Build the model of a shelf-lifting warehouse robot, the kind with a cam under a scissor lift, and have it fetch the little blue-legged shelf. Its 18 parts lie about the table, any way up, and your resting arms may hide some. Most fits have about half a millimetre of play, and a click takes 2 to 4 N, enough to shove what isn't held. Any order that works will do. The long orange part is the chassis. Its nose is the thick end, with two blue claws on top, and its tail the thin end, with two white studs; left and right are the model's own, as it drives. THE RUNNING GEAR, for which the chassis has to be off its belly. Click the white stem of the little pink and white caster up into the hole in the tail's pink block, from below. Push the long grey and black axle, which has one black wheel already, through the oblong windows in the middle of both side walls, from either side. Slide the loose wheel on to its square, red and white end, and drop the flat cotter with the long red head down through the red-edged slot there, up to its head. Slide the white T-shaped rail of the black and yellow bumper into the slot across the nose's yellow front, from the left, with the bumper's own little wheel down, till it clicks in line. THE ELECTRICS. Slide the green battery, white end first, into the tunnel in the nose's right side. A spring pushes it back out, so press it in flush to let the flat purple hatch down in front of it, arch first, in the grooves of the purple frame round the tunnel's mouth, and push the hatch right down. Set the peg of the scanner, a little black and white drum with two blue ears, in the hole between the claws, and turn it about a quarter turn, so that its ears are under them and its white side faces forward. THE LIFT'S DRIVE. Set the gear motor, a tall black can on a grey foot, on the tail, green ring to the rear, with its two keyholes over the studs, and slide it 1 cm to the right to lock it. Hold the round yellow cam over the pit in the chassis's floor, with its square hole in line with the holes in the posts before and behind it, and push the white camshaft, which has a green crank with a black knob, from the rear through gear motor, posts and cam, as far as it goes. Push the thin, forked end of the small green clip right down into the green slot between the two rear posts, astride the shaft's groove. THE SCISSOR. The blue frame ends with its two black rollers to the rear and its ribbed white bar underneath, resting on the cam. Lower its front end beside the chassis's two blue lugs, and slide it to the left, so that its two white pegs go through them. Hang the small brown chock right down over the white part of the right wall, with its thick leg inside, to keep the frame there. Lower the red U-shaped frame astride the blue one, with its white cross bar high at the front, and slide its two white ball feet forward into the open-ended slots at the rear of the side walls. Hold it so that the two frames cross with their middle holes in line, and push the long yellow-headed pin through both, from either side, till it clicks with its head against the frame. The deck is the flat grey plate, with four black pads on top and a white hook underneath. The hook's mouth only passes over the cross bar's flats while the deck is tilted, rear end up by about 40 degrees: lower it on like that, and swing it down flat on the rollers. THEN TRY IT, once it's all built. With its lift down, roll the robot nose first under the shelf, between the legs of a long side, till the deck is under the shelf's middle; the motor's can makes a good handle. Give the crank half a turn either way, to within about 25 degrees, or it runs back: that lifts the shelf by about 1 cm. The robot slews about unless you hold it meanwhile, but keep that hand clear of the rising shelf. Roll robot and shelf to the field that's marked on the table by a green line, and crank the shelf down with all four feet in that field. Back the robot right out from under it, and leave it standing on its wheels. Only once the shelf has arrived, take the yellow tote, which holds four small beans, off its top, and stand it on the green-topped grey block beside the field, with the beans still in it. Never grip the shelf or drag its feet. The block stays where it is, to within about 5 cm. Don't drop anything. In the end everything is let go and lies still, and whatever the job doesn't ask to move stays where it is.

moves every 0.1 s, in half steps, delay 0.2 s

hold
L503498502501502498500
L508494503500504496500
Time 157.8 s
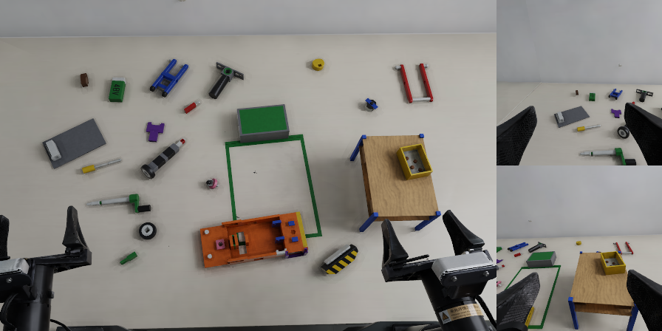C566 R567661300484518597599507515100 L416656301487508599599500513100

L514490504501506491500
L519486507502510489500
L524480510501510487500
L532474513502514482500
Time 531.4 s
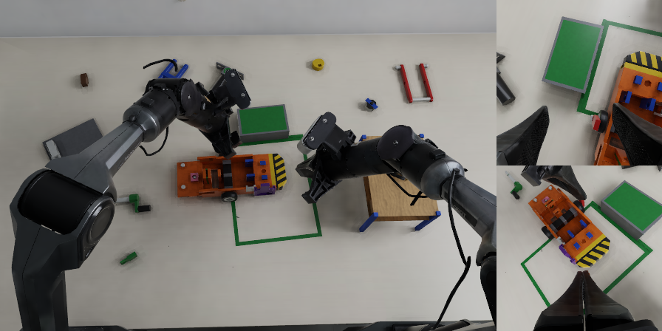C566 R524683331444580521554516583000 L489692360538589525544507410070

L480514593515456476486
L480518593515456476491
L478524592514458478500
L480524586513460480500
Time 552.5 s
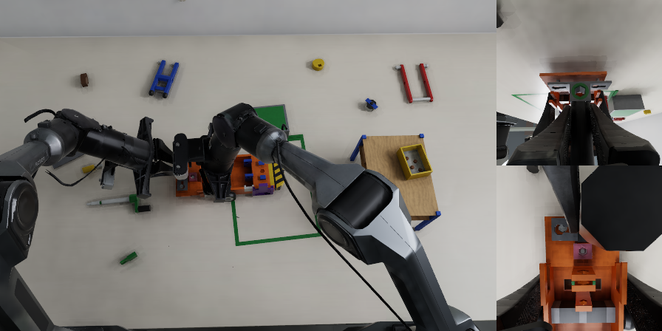C566 R478706337472596499491499600080 L463696338569572504494501600022

R504506498
R504508498 L497500501499498497490
R504508498 L495500504499494494490
R504506498 L496500502499496494490
R504506498 L500500500499496494490
R504506498
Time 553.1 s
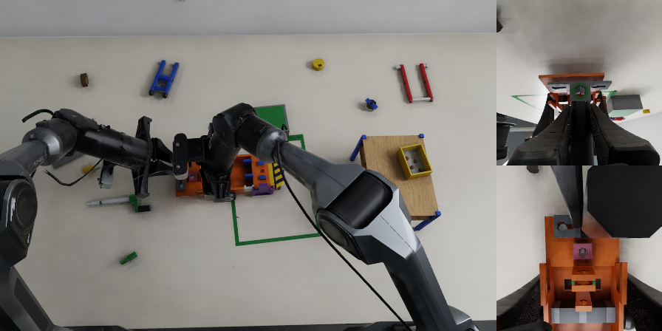C566 R478706337472596499491499600080 L462696338570572504494500600022

R504508498
R504508498 L504500498
R504506498
R504508498
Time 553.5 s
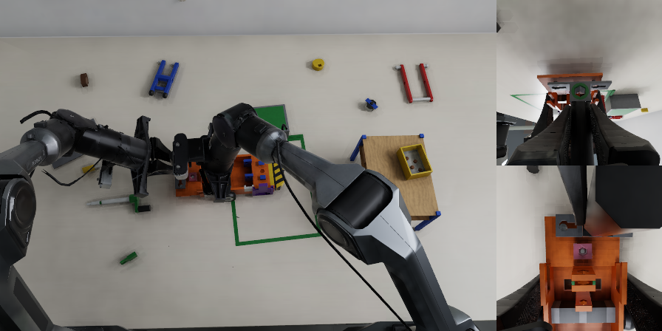C566 R478706337472596499491499600080 L462696338570571505493500600022

R504508498
R504506498
R504506498
R504506498
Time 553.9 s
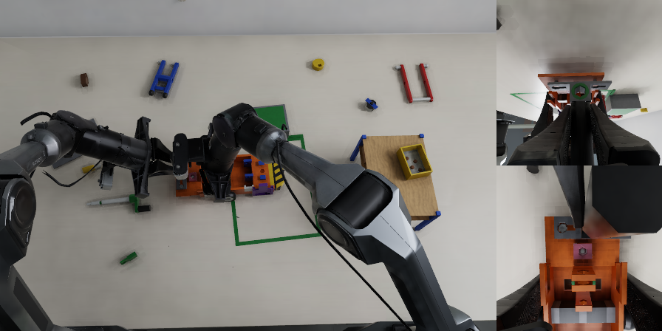C566 R478706337472596499491499600080 L462696338571570505492501600022

R504506498 L500502500
R504506498
R504506498 L500504500
R504506498 L500504500
R504508498 L499504502
R504506498 L498506499
R504508498 L500508500
R504508498 L500508500
R504506498 L500510500
R504506498 L500512500
R504506498 L500510500
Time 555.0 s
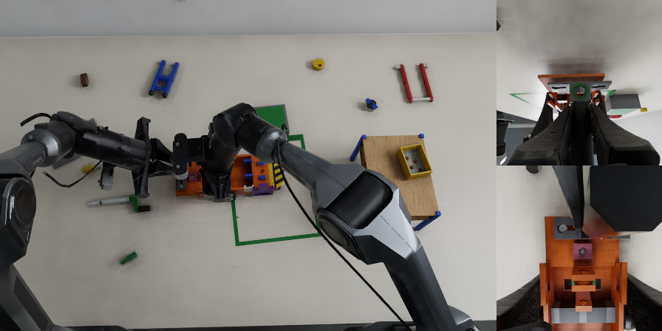C566 R478706337472596499491499600080 L462696338571570505492500600022

R504508498 L498508499
R504506498 L500506500
R504506498 L499504502
R504506498
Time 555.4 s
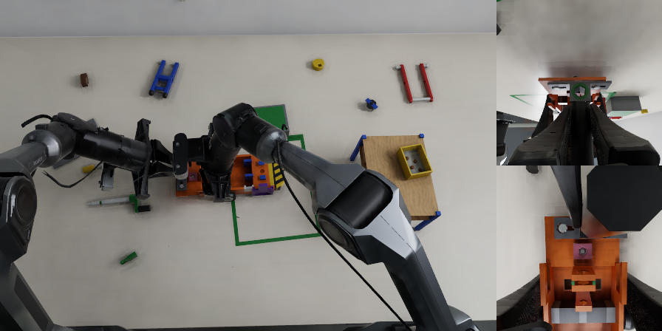C566 R478706337472596499491499600080 L462697338571570505492501600022

R504506498
R504506498
R504508498
R504506498
R504506498
R504506498 L500502500
R504506498 L498504499
R504506498 L498504496
R504506498 L500502493
R504506498 L499502490
R504506498 L500502488
R504506498 L500500486
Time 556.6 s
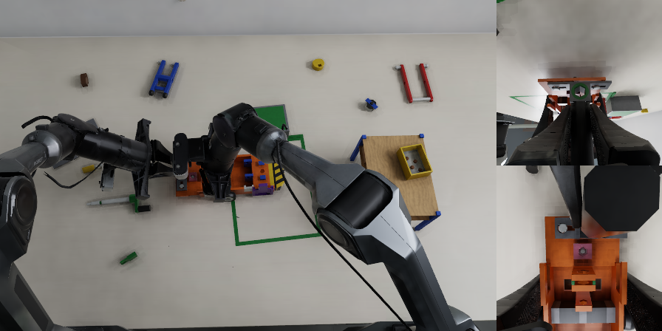C566 R478706337472596499492499600080 L462697338571570506492500600022

R504506498 L499500483
R504506498 L500500481
R504506498 L500500481
R504506498 L500500481
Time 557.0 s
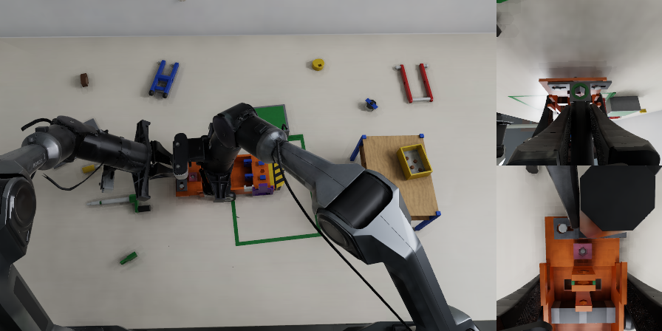C566 R478706337472596499491499600080 L462697337571570507491500600022

R504506498 L501500484
R506506499 L501500484
R506506499 L500500486
R504506498 L500500486
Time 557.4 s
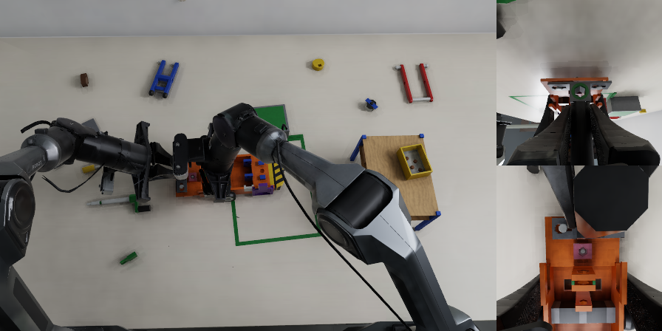C566 R477706337472596498491499600080 L462697337571570507490500600022

R506506499 L500500488
R506506499 L501500491
R506506499 L500500493
R506506499 L500498496
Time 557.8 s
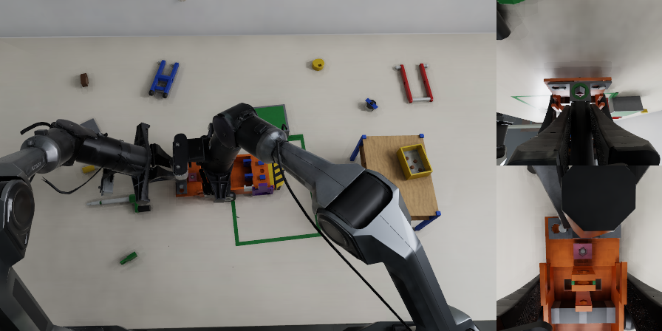C566 R477706337472596498491499600080 L462697336571570507491500600022

R506506499
R506506499
R506506499
R506506499
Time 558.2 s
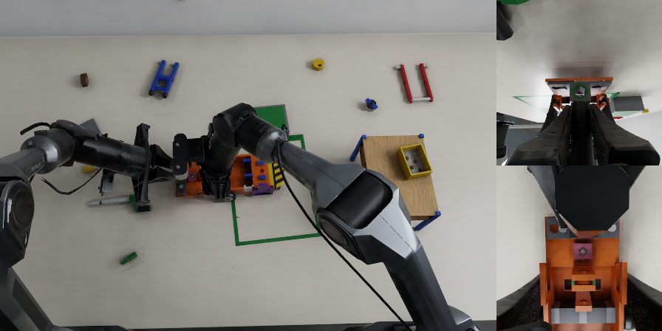C566 R477706337472596498491499600080 L462697335571570506491500600022

R506506499
R506506499
R506506499
R506506499
R506506499 L501500503
R506506499 L501500503498500499516
R506506499 L501500503498500499516
R506506499 L502500501500500500514
R506506499 L500498507
R506506499 L502498508
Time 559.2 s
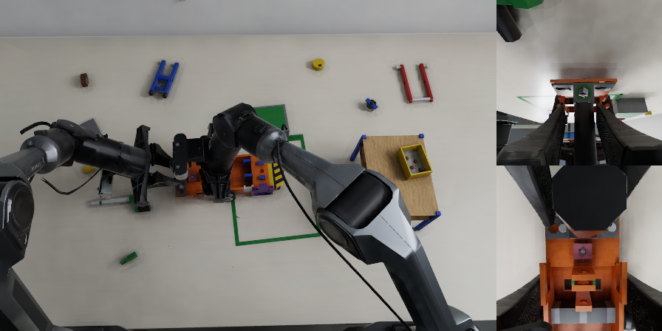C566 R477706337472596498491499600080 L462698334571571504492502600036

R506506499 L502498508
R506506499 L500498507
R506506499 L496496507
R506506499 L491492506
R506506499 L478478505
R506506499 L467466501
R506506499 L456454499
R506506499 L453450497
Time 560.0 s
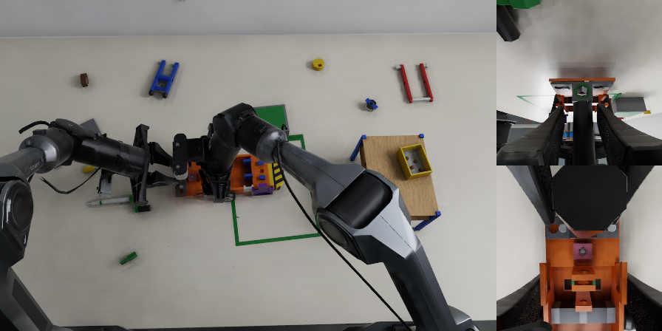C566 R477706337472596498491499600080 L461697335571570505492501600037

R503502499499500497516 L467464496
R499498502500500500516 L482478496
R502494501500500500514 L491488495
R502476504 L495490497
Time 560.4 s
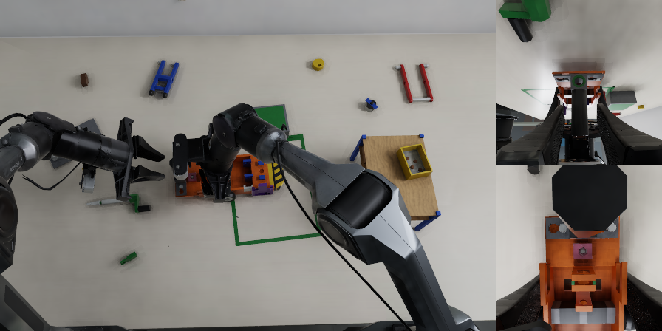C566 R477707337472596498491500600087 L455691335571570505492501600037

R509444505 L495492497
R515420507 L497494498
R517412506 L496496500
R518414509
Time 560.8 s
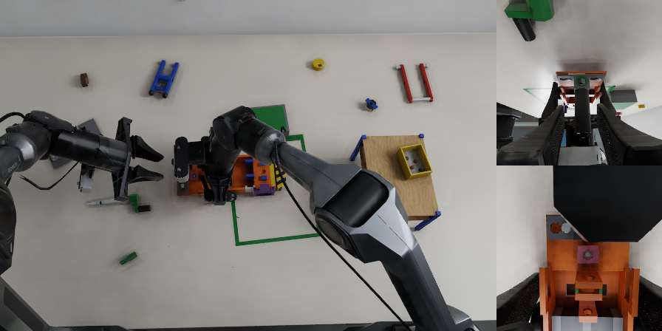C566 R478708336473596496491501600094 L455690335571570505492501600037

R515418528506506506500
R515416547509512512500
R518418570512520519500
R522420582511526523500
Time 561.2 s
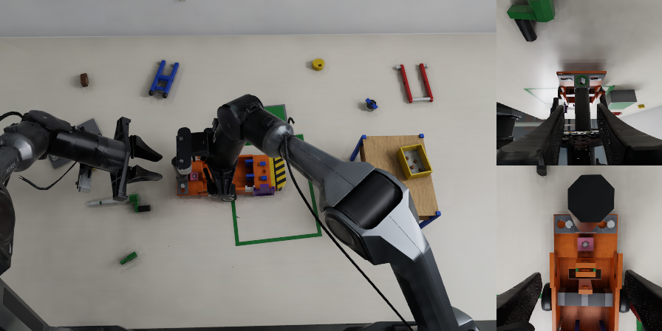C566 R480700338472596496492501600094 L454690334571570505492501600037

R517428579512526522500
R521436584514528523491
R525440586514530523491
R525444581512528522494
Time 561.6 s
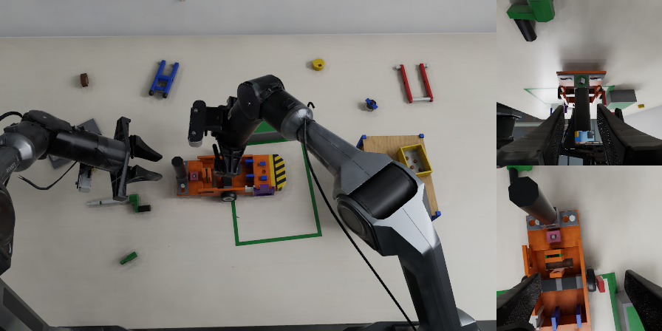C566 R484695348464593502504499600093 L454690335571570505492501600037

R531452583512530522490
R536462586513530520490
R537468581512528519495
R543480578509530515490
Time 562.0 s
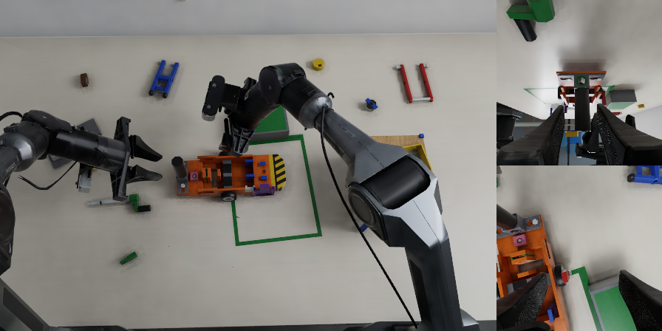C566 R489692360456589512520496598080 L454690335571570505492501600037

R550486575508530514490
R550486575508530514494
R555488574508532514490
R560488575508532514490
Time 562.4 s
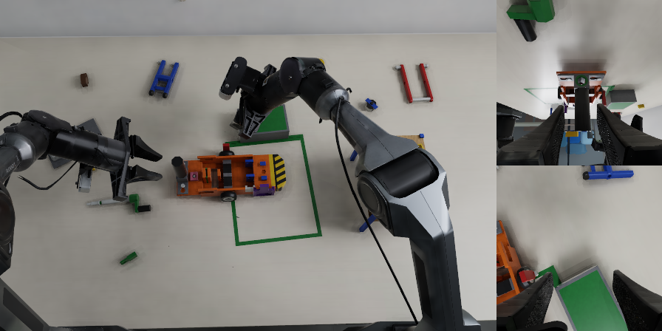C566 R496693372453585522536496593068 L454690335571570505492501600037

R561486573509532515494
R566486569510532514500
R568486568509532512500
R563486562510528511500
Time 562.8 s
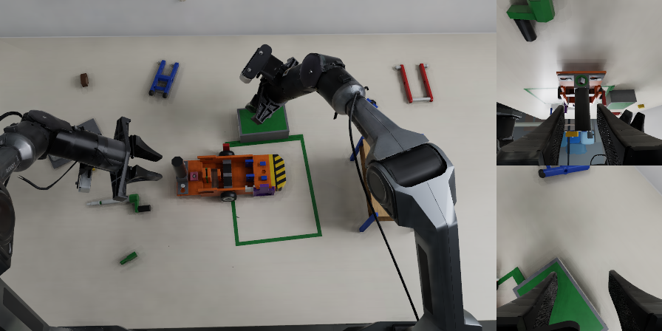C566 R505696382452582532552497586058 L454690335571570505492501600037

R566486560510528511500
R569484559511530509500
R574484560511530509500
R554480543507522507500
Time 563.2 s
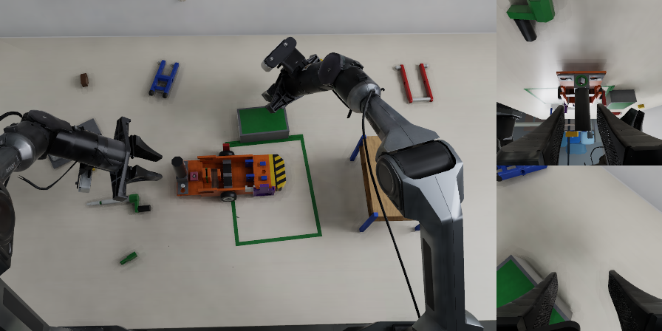C566 R515700391454578541565498576058 L454690335571570505492501600037

R557480540507522507500
R564482542509524508500
R572484547509528508500
R560482540509522505500
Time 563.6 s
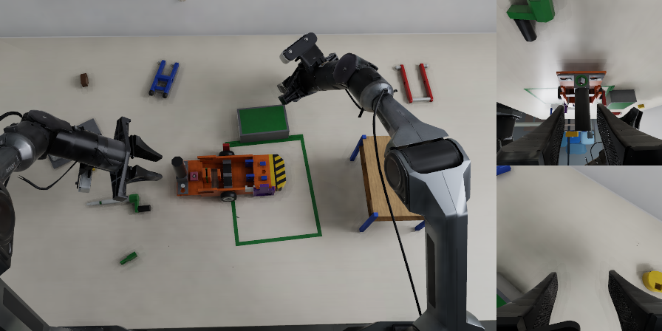C566 R525702397457576549574499567058 L454690335571570505492501600037

R554480534509518505500
R548476529509516505500
R544474527510516504500
R543474526508514503500
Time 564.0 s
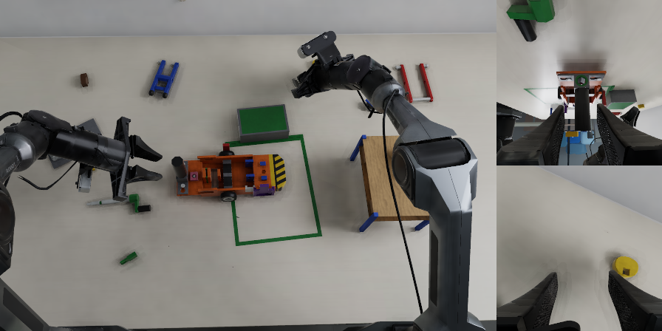C566 R534704402462574555582500557058 L454690335571570505492501600037

R530472521509510501500
R524472517508508503500
R522470518508508503500
R523470516506506501500
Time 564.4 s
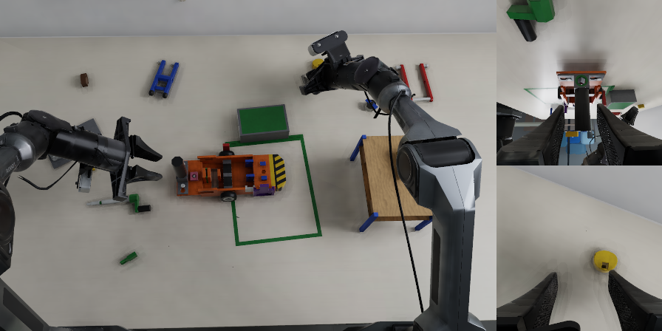C566 R540705404465573558586500551058 L454690335571570505492501600037

R523472516507506500500
R523470516507506500500
R523468516509506501500
R518468516506506501500
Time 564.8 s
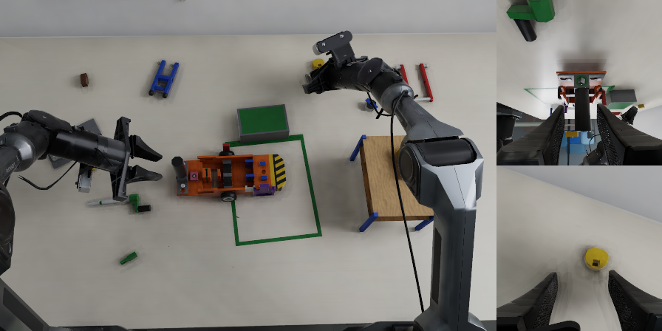C566 R542706405466573560588501548058 L454690335571570505492501600037

R515468514507504500500
R510468511507502500500
R507464511507500500500
R507464511507500500500
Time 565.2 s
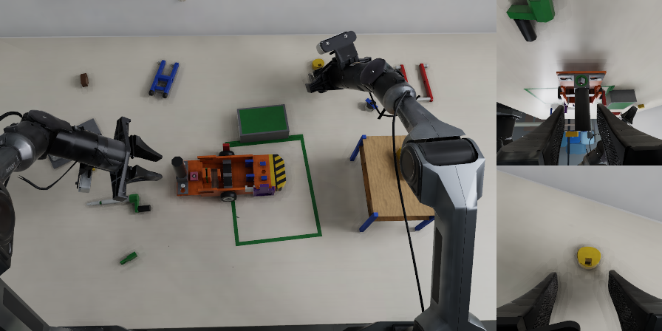C566 R544707406467573561589502546058 L454690335571570505492501600037

R505464510507500500500
R504466509507500500500
R502468508506500499500
R500476507
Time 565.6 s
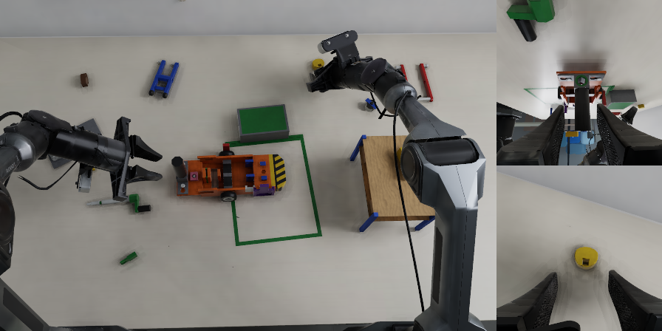C566 R545706406468572561589501545058 L454690335571570505492501600037

R500488504
hold
R498504496
R499504497
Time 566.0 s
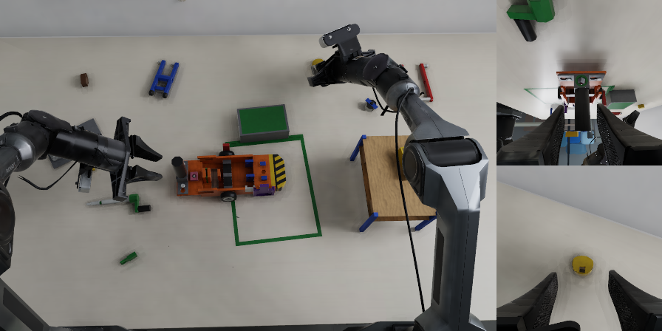C566 R545702408468571563589499545058 L454690335571570505492501600037

R498504496
R499504497
R499504497
hold
R496508502502506501491
R493514507502510501491
R491518511503516502495
R488520512503518502500
R488526512502512501500
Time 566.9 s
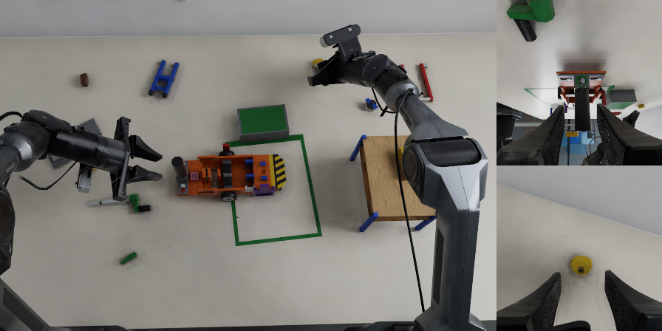C566 R546702408470570564591500542050 L454690335571570505492501600037

R491528511500506500500
R494526513
R494520517
R492514516
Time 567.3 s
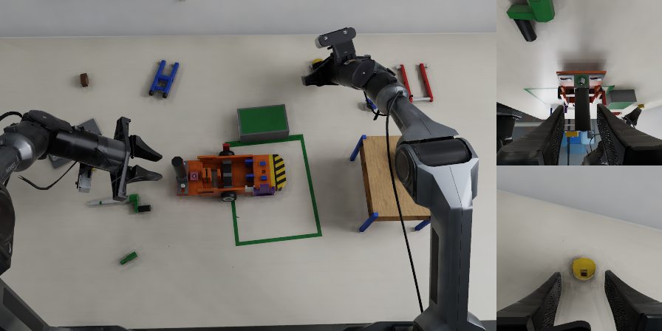C566 R544706410473570566593501537050 L454690335571570505492501600037

R492514514
R491514511
R490512508
R492510505
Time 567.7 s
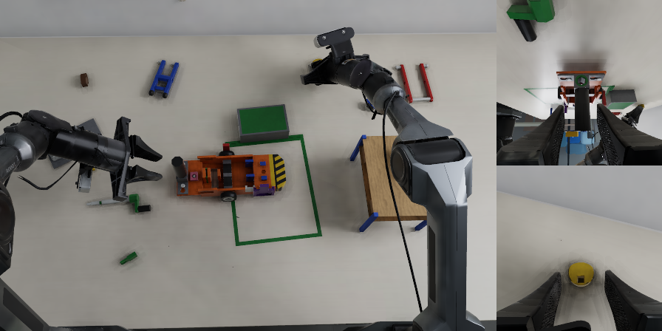C566 R544707412474570567593500536050 L454690335571570505492501600037

R493508500
R493506500
R493506500500498500488
R493506500500498500488
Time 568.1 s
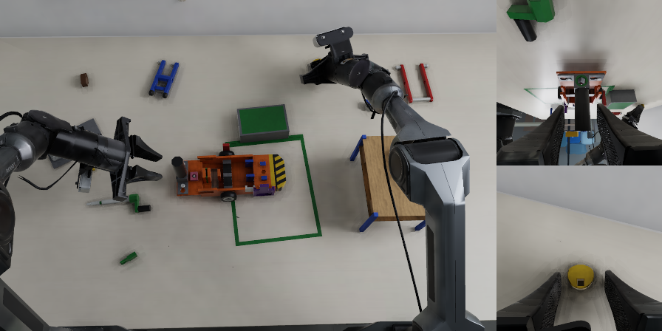C566 R544708413474570567593500536050 L454690335571570505492501600037

R494506501500498500494
R496504500
hold
hold
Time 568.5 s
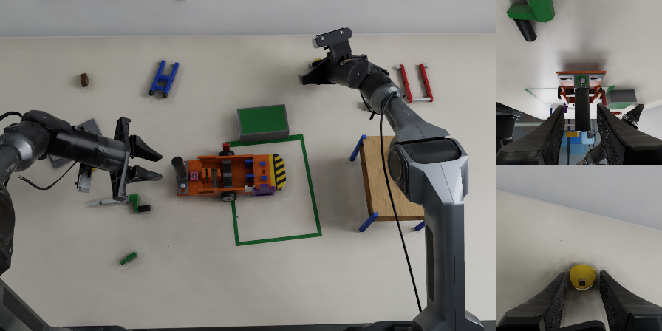C566 R543709413474570567593500536038 L454690335571570505492501600037

R500500500500502500462
R500500500500502500462
R502500501500502500472
R500500500500500500472
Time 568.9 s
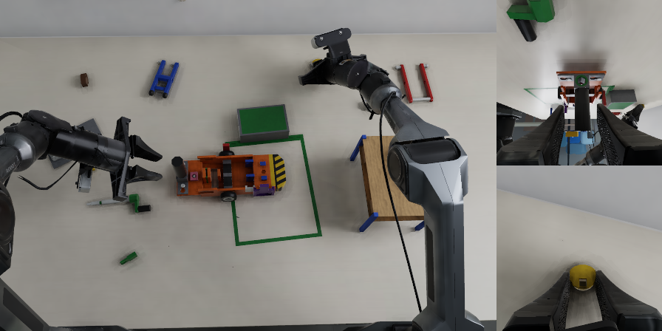C566 R543709413473570567593500537030 L454690335571570505492501600037

R500500500500500500472
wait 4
L499510490496500507500
L498520480492500516500
L492530467488500528505
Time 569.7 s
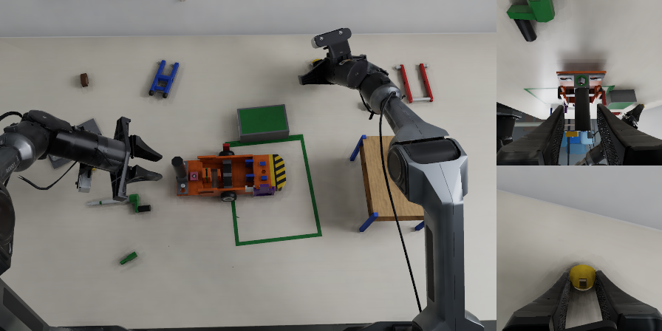C566 R543709413473570567593501536030 L454690334571570505492501600037

L489540458485500535505
L482544453485498543513
L477546453488496546511
L482534468493496534506
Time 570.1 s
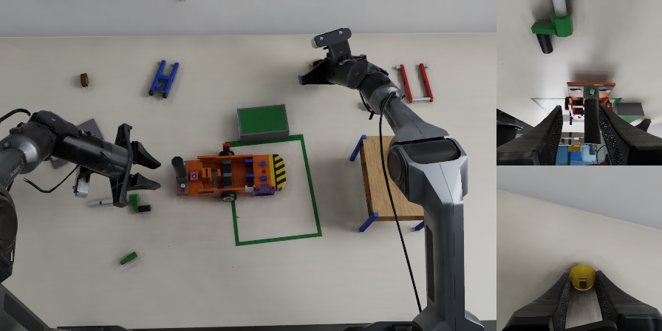C566 R543709413473570567593501536030 L453693330561579500492505600044

L478530475498496534512
L476526478501496533512
L478522479502496532506
L476520483504496531500
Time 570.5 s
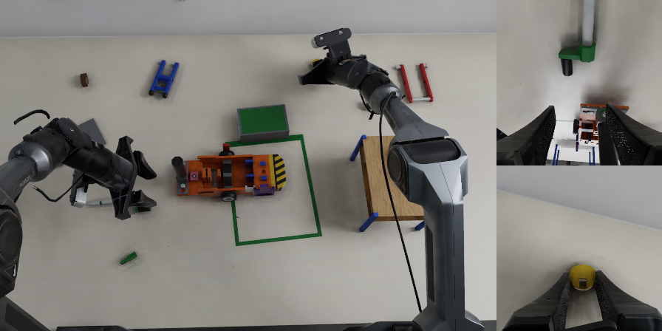C566 R543709413473570567593501536030 L450697325544590498490507599060

L477516488507496530500
L477514491508496529500
L484512492507498523500
L483510497511498523500
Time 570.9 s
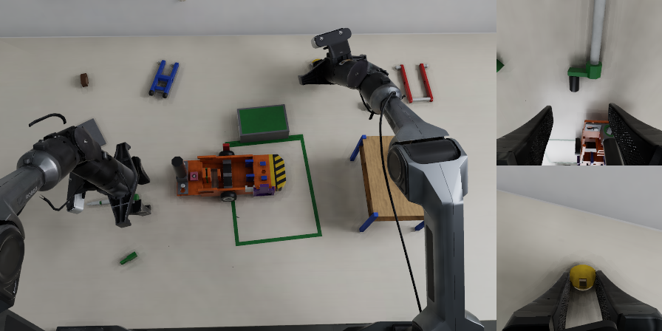C566 R543709413473570567593501536030 L446700322529596500487504599063

L482508498516498527500
L486506500515498521500
L486504503514500518500
L491500504516500517500
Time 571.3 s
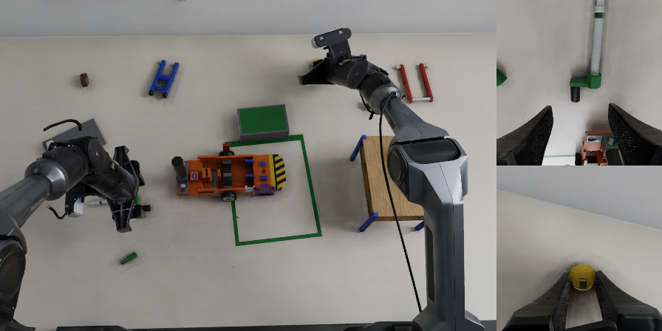C566 R543709413473570567593501536030 L443700321516599505487497599063

L493502503513500513500
L496502502509500508500
L499504502
L503504499
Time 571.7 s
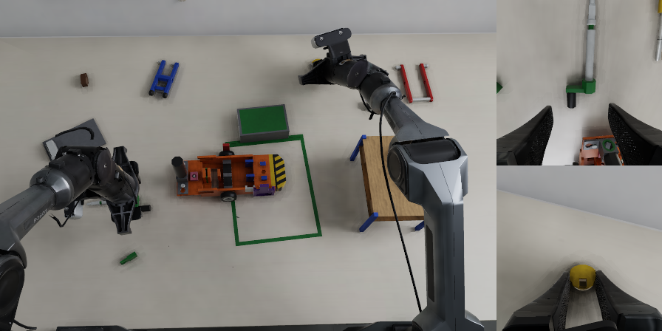C566 R543709413473570567593501536030 L442700322508599512487489599063

L503504499
L501504498
hold
hold
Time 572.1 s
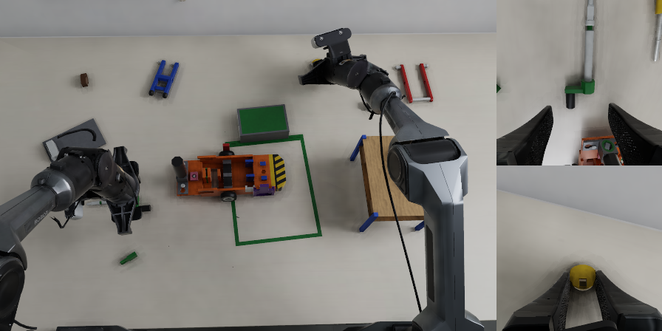C566 R543709413473570567593501536030 L442700322508599513487488598063

hold
hold
hold
L500514500502502501495
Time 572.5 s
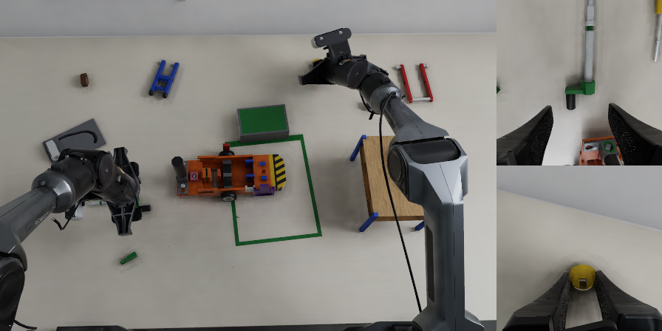C566 R543709413473570567593501536030 L442700322507599514487487598063

L501526503506504501495
L501530503506504501500
L501532503
L499532502
L500530500
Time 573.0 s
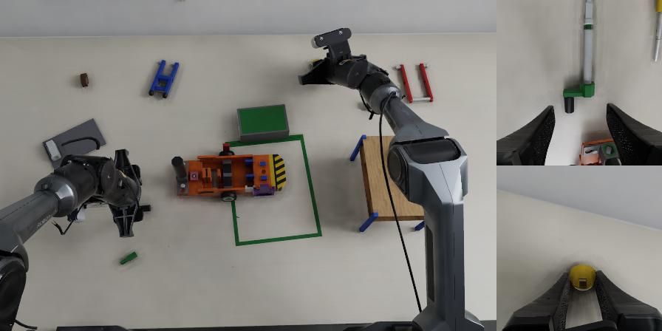C566 R543709413473570567593501536030 L442703322507598517488483598059

L500528500
L503524499
L501524498
L501524498
